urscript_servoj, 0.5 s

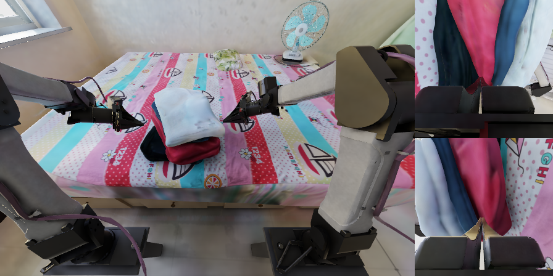R joints 6 121 78 -12 -58 40, 418 -80 102, 22 88 -43, -10 -42 -90, 0. L joints 23 115 76 -42 63 -9, 382 276 113, 42 -79 -45, 19 -41 89, 0. Camera -10 0 468, 66 0 -75, 0 -100 0
servoj([0.0969, 2.1067, 1.3587, -0.2078, -1.0176, 0.6963]) # right
rq_move(255) # right
servoj([0.4047, 2.0058, 1.3317, -0.7365, 1.1002, -0.1601]) # left
rq_move(255) # left

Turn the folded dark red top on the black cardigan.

servoj([0.0890, 2.1042, 1.3497, -0.2152, -0.9902, 0.6830]) # right
servoj([0.4047, 2.0118, 1.3319, -0.7440, 1.1048, -0.1601]) # left
